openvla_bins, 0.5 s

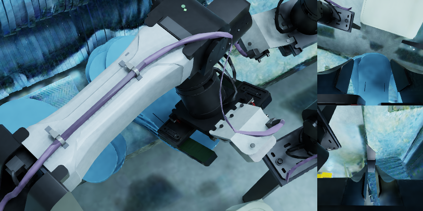R 257 -128 735, -2 23 97, -42 -88 19, 17. L 83 45 670, 40 66 63, -70 67 -25, 86. Camera 804, 1 -39 -92

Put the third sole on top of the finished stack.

128 128 128 128 128 128 33 128 128 128 127 127 128 255
